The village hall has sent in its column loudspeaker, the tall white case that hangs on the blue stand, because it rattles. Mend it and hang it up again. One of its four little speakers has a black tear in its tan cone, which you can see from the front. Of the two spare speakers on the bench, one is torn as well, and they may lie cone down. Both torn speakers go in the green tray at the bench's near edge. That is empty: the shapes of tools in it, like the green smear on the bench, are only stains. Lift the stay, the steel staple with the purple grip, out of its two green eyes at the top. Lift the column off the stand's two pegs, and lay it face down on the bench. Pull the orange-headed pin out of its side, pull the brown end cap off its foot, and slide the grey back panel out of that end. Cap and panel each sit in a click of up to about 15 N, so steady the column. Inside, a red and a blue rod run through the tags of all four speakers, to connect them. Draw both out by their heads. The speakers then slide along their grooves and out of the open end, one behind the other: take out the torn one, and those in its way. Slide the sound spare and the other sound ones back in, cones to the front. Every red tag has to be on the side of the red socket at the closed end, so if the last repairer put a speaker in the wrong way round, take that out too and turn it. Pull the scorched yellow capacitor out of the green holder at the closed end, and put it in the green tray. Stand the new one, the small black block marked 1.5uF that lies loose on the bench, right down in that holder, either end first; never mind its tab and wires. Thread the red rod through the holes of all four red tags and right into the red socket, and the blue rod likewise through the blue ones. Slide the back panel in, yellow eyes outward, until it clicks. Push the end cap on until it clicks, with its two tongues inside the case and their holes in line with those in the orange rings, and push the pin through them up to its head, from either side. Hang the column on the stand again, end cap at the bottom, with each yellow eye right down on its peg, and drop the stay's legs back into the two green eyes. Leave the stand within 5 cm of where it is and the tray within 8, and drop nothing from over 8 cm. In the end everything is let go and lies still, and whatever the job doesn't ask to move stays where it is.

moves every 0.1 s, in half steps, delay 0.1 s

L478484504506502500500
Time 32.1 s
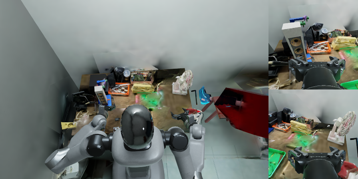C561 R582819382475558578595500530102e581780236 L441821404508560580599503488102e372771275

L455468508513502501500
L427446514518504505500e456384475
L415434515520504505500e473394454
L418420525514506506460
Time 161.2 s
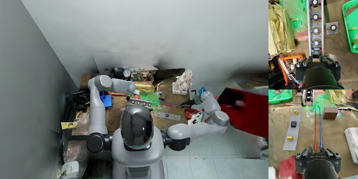C561 R605871410447585509515499599035e633758330 L481858426493599514475512404025e441713383

R426484510507470488500 L496534501
R440486508506478492500 L497526503e489530505
R438486509506478492500 L497520503e487528504
R435488505506472486500 L501520502
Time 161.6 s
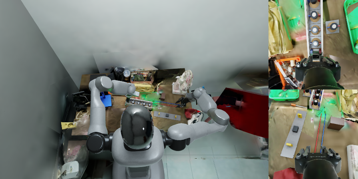C561 R596869411453588504500495600039e633757332 L481863426492599514475512404025e441717384

R436484509506476490500 L500516500
R434484510506476492500 L501506502
R435486505505474486500e486514518 L502500501499500498490
R436484507504478491500e486516516
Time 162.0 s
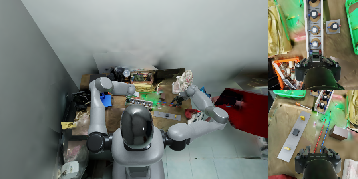C561 R584867413463593499480493598039e632757335 L481866426493599514475512404025e439720384

R432482508507476494500 L500500500498500492490e470506498
R437486505507472488500 L500500500498500486490e458508497
R438486507504478491500 L499502498497500488490
R436486507504476491500 L499502496496500487490
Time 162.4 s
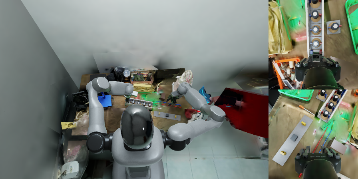C561 R571864414469595497464491593039e629759340 L481866426499599513476512404025e434721383

R438488507506472486500 L497500497497500480490
R438488507506478492500 L493500498498500484490
R437490505504476491500 L497500497497500488490
R440494506504472484500 L497500497497500488490
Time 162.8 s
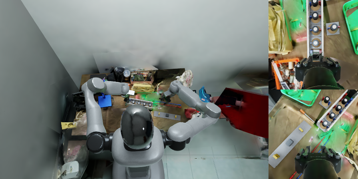C561 R563863415479598496449492585039e624761347 L481866426510599511477513403025e427721382

R437490505506476490500 L496500499497500490490e467514493
R441494504506476490500 L498502499495500491490e469516494
R441500506505474486500 L497502497493500489490
R439498504504478491500 L494500500496500493490
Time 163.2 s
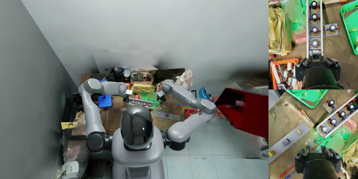C561 R550862417488599497433495574039e618762355 L480866426518598507478511403025e423723381

R454502505504480491500 L496502501495498497490
R462504506504482491500 L498502501492500500490
R454504505504482493500 L499502504492500502490
R466504503502486493500e470486535 L500502506494498502490
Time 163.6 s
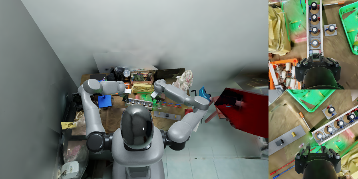C561 R542862418494600498424497565039e611763362 L480866426518598503478507403025e422724381

R473504501502488493500e474480534 L499502504494498502490
R481502505502490493500 L499502504494500502490
R482502503501492496500 L499500504494500502490
R484502502501492496500
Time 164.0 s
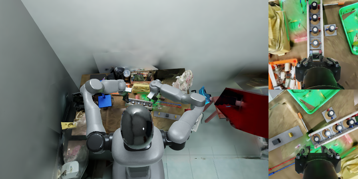C561 R537863418498600499420499560039e606761367 L480867426517599498478502402025e425725382

R488502503501494498500 L499500504496500501490
R490502503501496498500e490478517
R497500503e494474516 L499506504e496512499
R499498504 L499510502e494516500
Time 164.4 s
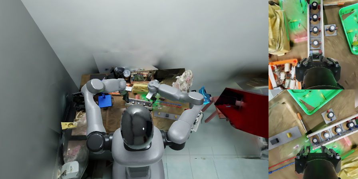C561 R536863418500600500418500557039e604760369 L480867426516599496477500403025e426727383

L499508502
L499502504
hold
hold
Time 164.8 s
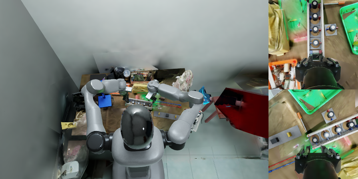C561 R536863418500600500418500557039e604759370 L480868426516599496478500402025e426728382

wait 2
L498506501
L498512501
L500516500
L500510500
hold
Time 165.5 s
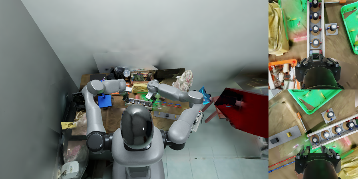C561 R535863418500600500418500557039e604759370 L480870427516599496478500402025e426730383

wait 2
R495508489 L500502500500500500514
R490518480 L500502500500500500509
R487530475 L499482498500500500508
R489534474 L500458500
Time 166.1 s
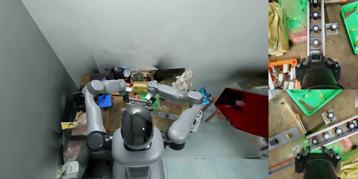C561 R534866416500600500418500558039e603760369 L480870427516599496478500402032e425729382

R493536483 L514446498499500496500
R500536492e491504505 L529446492497500490500
R501522496e493496506 L542466486496500487540
R504506499 L546486485498500484540
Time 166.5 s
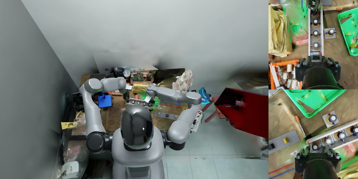C561 R533872414500600499418501557039e602761370 L484860427521598496478501402043e423724382

R501498502500500500461 L530498488497500490540
R500500500500500500461 L509498493497500497530
R500500500500500500472 L504496499500500500519
R500500500500500500473 L504496499500498500509
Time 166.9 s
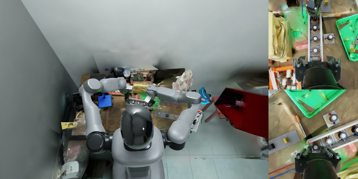C561 R533872414500600500418500557028e602761370 L487860425525597495478501402090e422725382

R500500500500500500473 L503496497
L504496499
hold
hold
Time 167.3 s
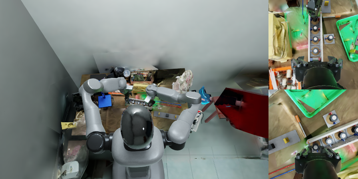C561 R533872414500600500418500557028e602761370 L487860425525597495479501402091e423726382

L500516500
L500536500
L500544500
L496538501
L495530504
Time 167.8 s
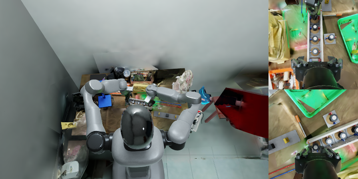C561 R533872414500600500418500557028e602761370 L488867424526597495479500402091e424729382

L497522503
L497518503
Re500488506 L497516505
Re500486506 L497518503
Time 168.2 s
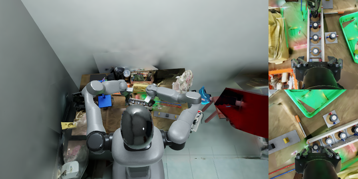C561 R533872414500600500418500557028e602761370 L488870425526597495479500402091e425732382

L496516501
L496516501
L497514503
L499512502
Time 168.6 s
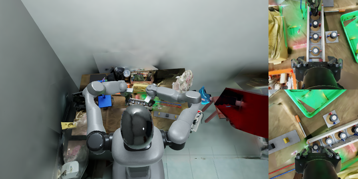C561 R533872414500600500418500557028e602760371 L488873425526597495479500402091e426734382

L497508503
L496504501
L496502501500502500460
L498502501500502500460
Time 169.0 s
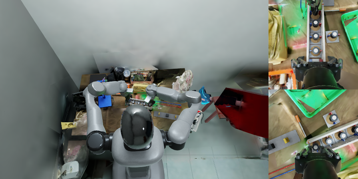C561 R533872414500600500418500557028e602759371 L488873425526596495478500402082e426735382

L496502501500500500460
L498502501500500500460
L499502498500500500460
L499502498500500500460
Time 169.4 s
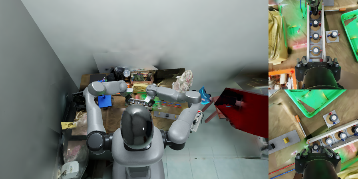C561 R533872414500600500418500557028e602759371 L488873425526596495478500402065e426735382

L498502501
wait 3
R512500497
R523500494
R545500490
R557500488
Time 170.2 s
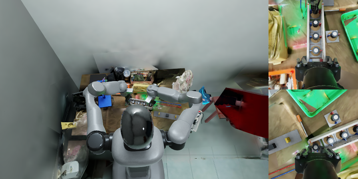C561 R537872413500600500418500557028e605758369 L488873425526596495478500402065e426735382

R563500487
R561500487
R567498486
R575498486
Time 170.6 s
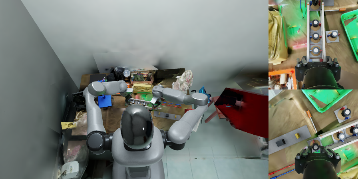C561 R548872410500600500418500557028e613756363 L488873425526596495478500402065e426735382

R561498489
R559498488e537496461
R565496486e540496456
R578498483
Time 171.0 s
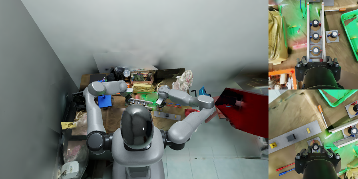C561 R561871408500600500418500557028e620754357 L488873425526596495478500402065e426735382

R551498490
R545498490500498500490
R544498488
R553498489
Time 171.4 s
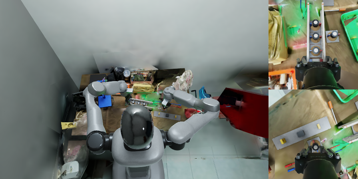C561 R572871406500600500417500556028e625752351 L488873425526596495478500402065e426735382

R542498493
R531498493
R520498497
R516502498
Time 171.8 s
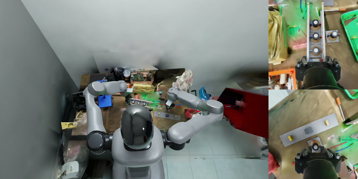C561 R577871405500600499418500557028e628750347 L488873425526596495478500402065e426735382

R516504498
R522504496e506506486
R519504495e506508486
R515504496
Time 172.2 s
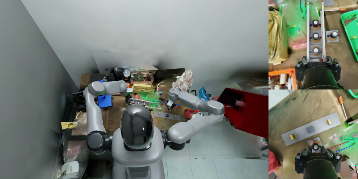C561 R580871404500600500417500556028e629750345 L488873425526596495478500402065e426735382

R516504498
R516504498
R514504498
R508502498
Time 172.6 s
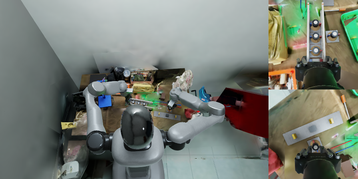C561 R582872404500600500417500556028e630751344 L488873425526596495478500402065e426735382

R506500498
R506500498
R506500498
R504500499
hold
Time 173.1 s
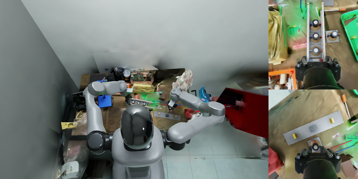C561 R582872404500600500417500556028e630751344 L488873425526596495478500402065e426735382

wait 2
R500500500500500500514
R500500500500500500511
R500500500500500500509
hold
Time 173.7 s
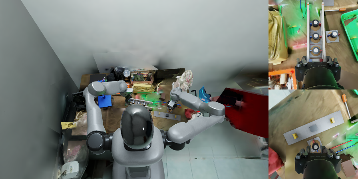C561 R582872404500600500417500556038e630750344 L488873425526596495478500402065e426735382

hold
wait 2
R494476502
R488452503500498500500
R460454519503494503500
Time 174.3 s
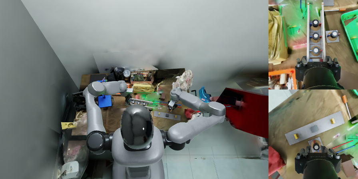C561 R582868403501600499417501556038e630750344 L488873425526596495478500402065e426735382

R437472526504490505500
R428482524502488506500
R428482526502488506505
R426484527503488503500e474522532
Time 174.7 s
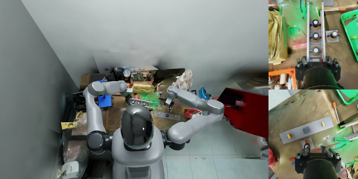C561 R570864408498600500413498550039e627751348 L488873425526596495478500402065e426735382

R424484527503488503500e470526533
R444492515501492504500
R448494516501492504500
R441494518501490504500
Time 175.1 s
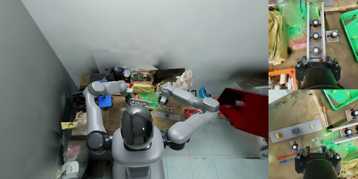C561 R559862412496600501410496544042e622754354 L488873425526596495478500402065e426735382

R423488521501486504500
R447490517501490502500
R447494517501492504500
R439496519501490504500
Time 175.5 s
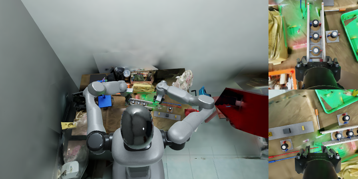C561 R548861415494600501408494538042e616756360 L488873425526596495478500402065e426735382

R421494522503486503500
R445496517503492503500
R450502514501492502500
R448506516501492502500
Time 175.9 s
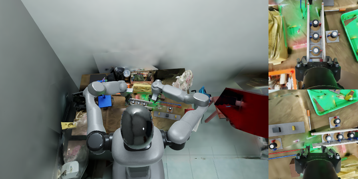C561 R536861418492600502405492531042e609758366 L488873425526596495478500402065e426735382

R440506515501490502500
R456504512501492502500
R467504509502494501500
R473504507
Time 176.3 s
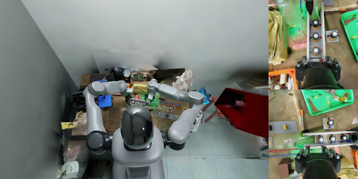C561 R527861420491600502404490525042e604759370 L488873425526596495478500402065e426735382

R476506504500496500500
R478506504
R484506502500496500500
R484504502
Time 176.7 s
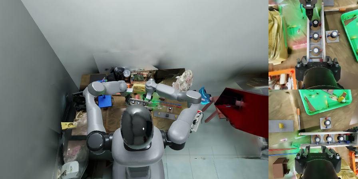C561 R523862421491600502403490523042e601760371 L488873425526596495478500402065e426735382

R486504502
R484504502501498502500
R485504500
R489504499
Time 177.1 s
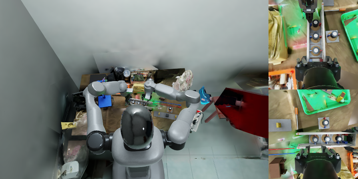C561 R521863422490599502403490522042e599760372 L488873425526596495478500402065e426735382

R494502500
hold
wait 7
R499508488
R497516476
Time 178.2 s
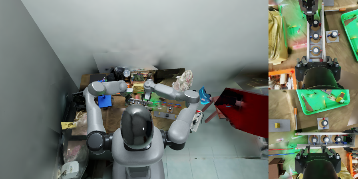C561 R520863421490599503403489522042e599761372 L488873425526596495478500402065e426735382

R498528471
R500536477
R501536487
R498536494
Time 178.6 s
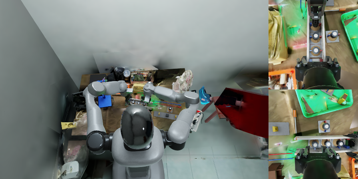C561 R519869417490599502403489522042e599763371 L488873425526596495478500402065e426735382

R510520497498502499500
R523508494498504499500
R531502493499514496500
R533500491498524494500
